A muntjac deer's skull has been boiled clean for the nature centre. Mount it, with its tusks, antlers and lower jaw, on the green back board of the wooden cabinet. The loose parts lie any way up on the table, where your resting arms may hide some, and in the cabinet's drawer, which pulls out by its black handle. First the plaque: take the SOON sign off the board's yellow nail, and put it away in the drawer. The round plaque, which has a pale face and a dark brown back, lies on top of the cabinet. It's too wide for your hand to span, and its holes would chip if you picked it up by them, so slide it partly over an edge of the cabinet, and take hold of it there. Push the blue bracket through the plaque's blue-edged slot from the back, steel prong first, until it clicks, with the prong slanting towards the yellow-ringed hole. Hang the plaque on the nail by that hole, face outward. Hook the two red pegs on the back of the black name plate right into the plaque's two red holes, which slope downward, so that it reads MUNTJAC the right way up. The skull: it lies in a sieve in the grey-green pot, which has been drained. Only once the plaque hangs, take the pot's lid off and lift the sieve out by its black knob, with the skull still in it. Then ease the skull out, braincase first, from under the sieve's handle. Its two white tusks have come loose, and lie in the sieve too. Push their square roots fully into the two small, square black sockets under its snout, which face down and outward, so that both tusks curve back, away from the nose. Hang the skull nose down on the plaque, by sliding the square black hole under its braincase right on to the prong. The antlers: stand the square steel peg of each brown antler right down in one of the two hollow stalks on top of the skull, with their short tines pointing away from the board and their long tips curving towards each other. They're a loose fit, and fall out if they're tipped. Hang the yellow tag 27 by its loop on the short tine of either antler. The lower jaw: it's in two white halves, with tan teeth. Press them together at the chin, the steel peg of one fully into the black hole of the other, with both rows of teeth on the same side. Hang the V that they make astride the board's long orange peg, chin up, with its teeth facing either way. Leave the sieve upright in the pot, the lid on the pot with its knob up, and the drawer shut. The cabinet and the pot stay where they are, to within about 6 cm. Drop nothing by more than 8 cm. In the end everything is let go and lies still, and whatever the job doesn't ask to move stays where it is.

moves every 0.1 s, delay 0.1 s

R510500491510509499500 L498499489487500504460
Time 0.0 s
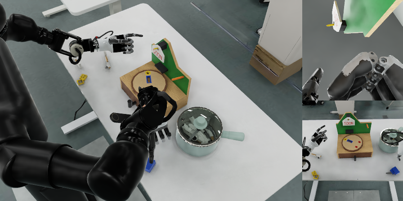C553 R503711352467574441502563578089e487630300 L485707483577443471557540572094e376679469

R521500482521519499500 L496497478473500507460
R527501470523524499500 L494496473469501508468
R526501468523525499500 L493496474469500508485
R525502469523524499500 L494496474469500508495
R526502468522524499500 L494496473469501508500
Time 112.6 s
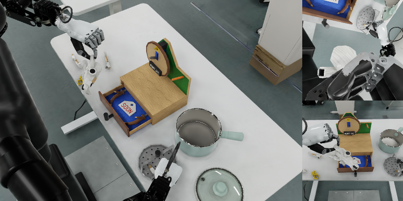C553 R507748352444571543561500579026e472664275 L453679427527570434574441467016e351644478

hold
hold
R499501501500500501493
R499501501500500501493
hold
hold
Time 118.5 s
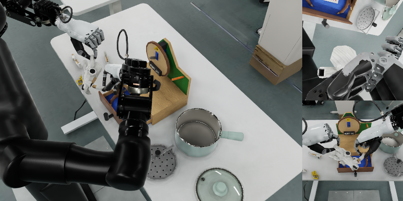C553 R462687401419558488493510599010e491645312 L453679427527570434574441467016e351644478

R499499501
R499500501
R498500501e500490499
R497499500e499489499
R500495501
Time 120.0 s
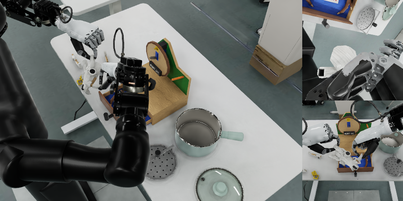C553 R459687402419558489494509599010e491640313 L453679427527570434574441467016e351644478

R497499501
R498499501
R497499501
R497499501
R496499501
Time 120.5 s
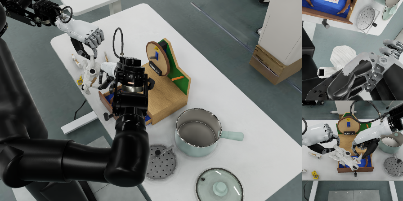C553 R458687402419558490494509599010e491640313 L453679427527570434574441467016e351644478

R496499502e499494501
R495499502e499493502
R496497502
R496498501
R497498501
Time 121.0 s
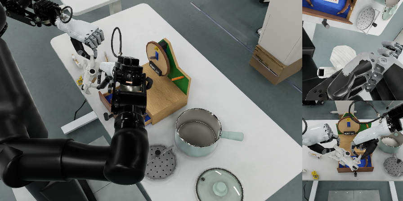C553 R457687403419558490494509599010e491638313 L453679427527570434574441467016e351644478

R497498501
R496498501
R495498501
R494498501
R494498501
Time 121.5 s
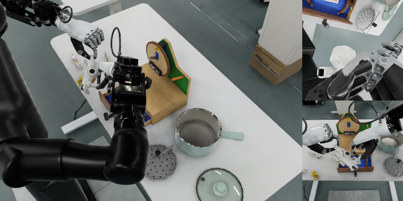C553 R457687403419558490495510599010e491638313 L453679427527570434574441467016e351644478

R494498502
R494497502
R494497502
R500500500500500500495
R500500500
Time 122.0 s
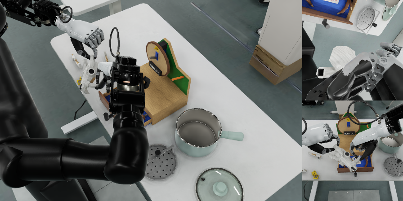C553 R456687403419558490495510599010e491638314 L453679427527570434574441467016e351644478

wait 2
R498500500501502502495
R497500500502504504495
R500500500500500500495
R500500500500500500495
hold
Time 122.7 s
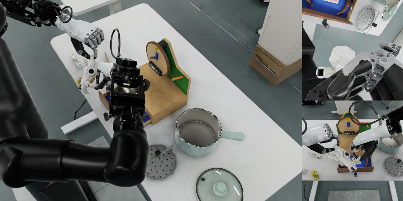C553 R456687403418557492496509600010e491639313 L453679427527570434574441467016e351644478

hold
hold
hold
R500500500500500500516
R500500500500500500516
R500500500500500500508
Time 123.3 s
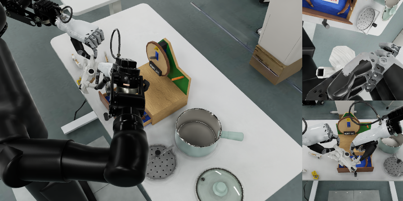C553 R455687403418557492497509600012e491639312 L453679427527570434574441467016e351644478

hold
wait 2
R508491496
R517481493
R527489488500502494526
R530502482500503489526
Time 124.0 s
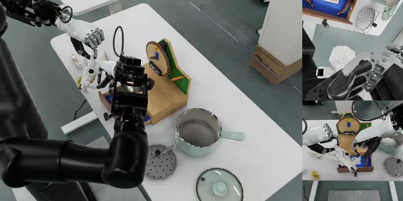C553 R460683401419558492497509600021e490637310 L453679427527570434574441467016e352644478

R534518473500504484513 L511502502511502500490
R539529468500504479505 L522504503522503499490
R539533466500505479500 L530500504528504496490
R536532468500505480500 L531501503529505496490
R536533467500505480500 L532500503530504496490
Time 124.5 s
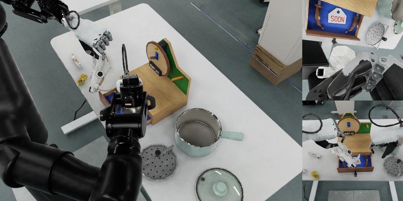C553 R478695388443582497505508600037e487635296 L461682428526587459571454446016e361643479

R535533468500505480500 L532502503530504496490
R534534467499506481500 L532502503530505497490
R533534467499505481500 L532502503530505497490
R533535467500505480500 L534503502533505497490
R533536467500505481500 L536505503535505497490
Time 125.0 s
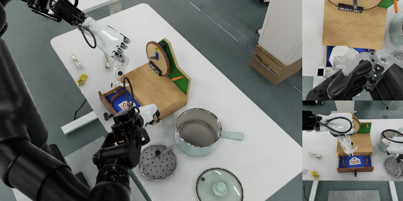C553 R497712372479598501515503599037e481637284 L478683431530595510564488424016e381638476

R524529472499504486500 L533505503528505497490
R518522479499504490500 L528506504521504498490e531478478
R509512489499502495500 L523510509512501499490e521481483
R501506495 L521509512505500499490
L512506510
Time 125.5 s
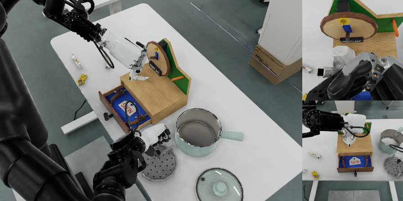C553 R508723362500600501521499598037e479641281 L493688434534584543559516421016e398630467

L503502504
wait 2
L500500502
L500500502
hold
L502502503500501500490
L504504504499502500490
L504503505
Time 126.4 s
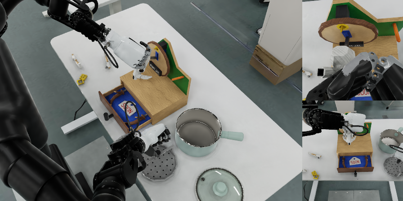C553 R507723362500600501521500598038e479641281 L495689435535583543558517420016e399630466

L503503504500501499490e501488495
L503502503e502484493
L503499504
L503499502
L504501501
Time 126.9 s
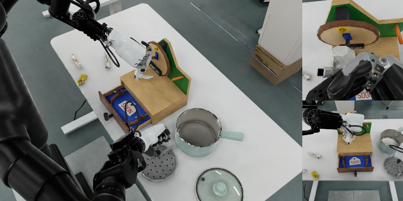C553 R507723362500600501521500598038e479641281 L496690437536583542557516419016e400627465

L505501502e505490492
L505503503e505489491
L506502504
L505502503
L504503503
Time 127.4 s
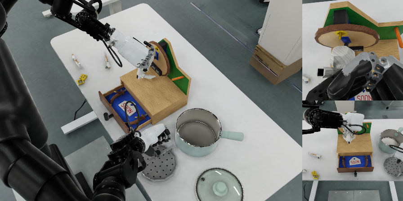C553 R507723362500600501521500598038e479641281 L498691438536583542557516419016e402625463

L505504503e505495494
L504503503e505493493
L504503503
L505503504
L505503503
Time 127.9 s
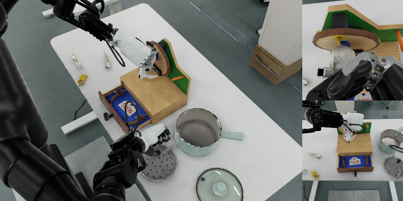C553 R507723362500600501521500598038e479641281 L500693440536583542557516419016e403624461

L502502501
hold
L500500500
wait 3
L500500500500500500521
L500500500500500500521
L500500500500500500512
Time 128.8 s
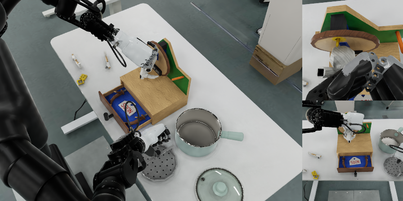C553 R507723362500600501521500598038e480641281 L501693440536583542557516419020e404625460

hold
hold
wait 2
R500511500 L495490495
R500522500 L490480490
R499522501 L485489491498500501500
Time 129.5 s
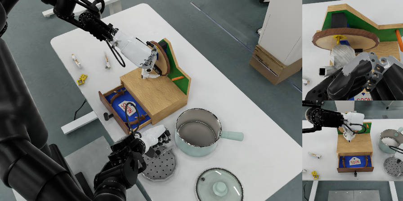C553 R508726362500600500521500598038e480642281 L500691439536583542557516419025e403624461

R499517502 L481505494497499503500
R499509501 L474528499496498505500
R499503501 L468543502495498507500
R500499501501500500460e502495504 L466550504495498508500e496512509
R500499501501500500460e503494505 L469548504494498507500e498513507
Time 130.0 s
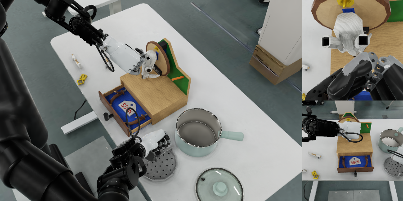C553 R507733361499600500521501598027e482645284 L487701437529588537558515420025e399625464

R504494505502500498488 L466554504494498508500
R503495504502500498488 L464558504494498509500
R501498502501500500488 L470552502495498508500
R500498502 L478543502496498505500
R501498502 L489536501498499502500
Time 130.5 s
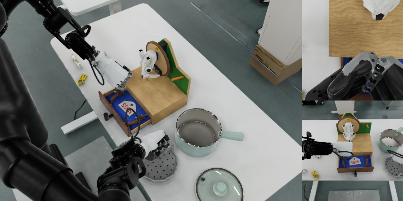C553 R507733362499600500521500598017e482644285 L472727439516594529558515420025e399634468

R502498502 L494534500e512517494
R501498502e502495504 L498519499e510507494
R501497502e502495504 L499506499
R503493506
R501496504
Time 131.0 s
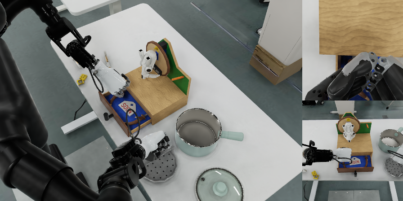C553 R507733361499600500521500598017e483643286 L470738439514595529559515420025e402640467

R501497502
R502497502
R501498502
R501498502
R501498502
R501498502
R501498502
R501498502
R501498501
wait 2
R501484501 L499510500
R501469501 L499520500499500501500
R502455501500508499490 L496522499
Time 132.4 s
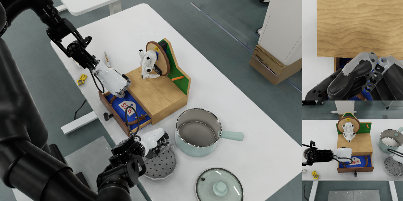C553 R507729363498600501520499598017e482641285 L470740439515595528559514420025e402641466

R502448502500516499490 L497517499
R503451507500517498490 L498509500e509500493
R506457509500517498490 L498504500e508495493
R517468517500512499490 L500500500501501500471
R528475524501508499490 L500500500501500500471
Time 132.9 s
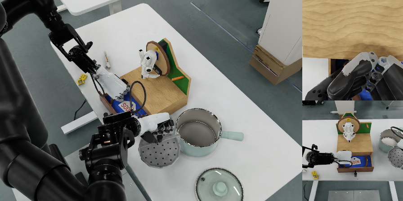C553 R509706365499600501547500588017e482635286 L470745439514595528559515420019e405644464

R543484530501505499490 L500500500500500500492
R552491536500502499490 L499500500500500500492
R553497535 L499501500500500501492e504496496
R550500534 Le505496495
R540505528
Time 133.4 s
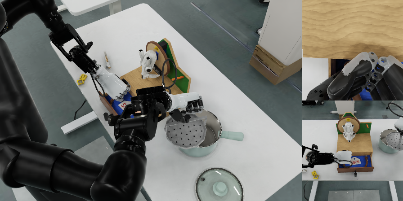C553 R534701380499600501554499584017e488635301 L470745439513595528559515420013e406644463

R530507523
R517512514
R508516507
R501523502
R499525500
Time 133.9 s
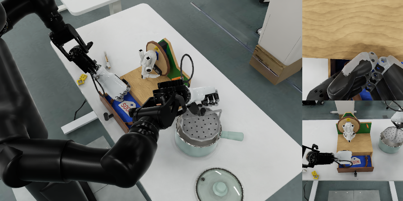C553 R545705388500600502553499585017e491639312 L470745439513595528558515420013e407643463

R499530499 Le504496496
R500533499 Le505496495
R498536499
R498536499
R498533500
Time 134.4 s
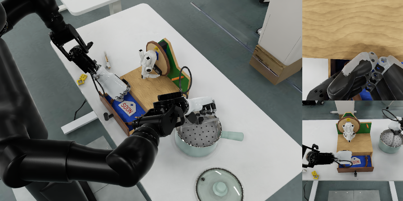C553 R546720388500600502553499585017e492646315 L470745439513595528558515420013e408642461

R498530499
R498521499
R499514499
R500507500
R499503499
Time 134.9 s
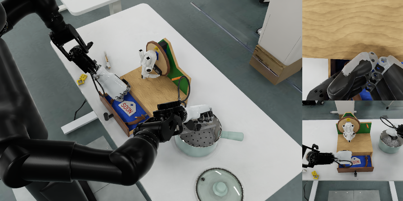C553 R545731388500600501553499585017e491652318 L470745439513595528558515420013e408642461

R500501499
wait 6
R500500500500500500522
R500500500500500500522
R500500500500500500512
hold
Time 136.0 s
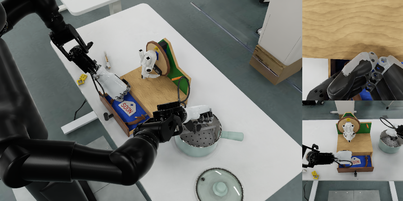C553 R545731388500600501553499585027e491653318 L470745439513595528558515420013e408642461

hold
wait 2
R500485499 L500484500
R501470498 L500468500
R509469486499505501523 L503460499499498499492
R515476473496508502523 L505459497497496499492
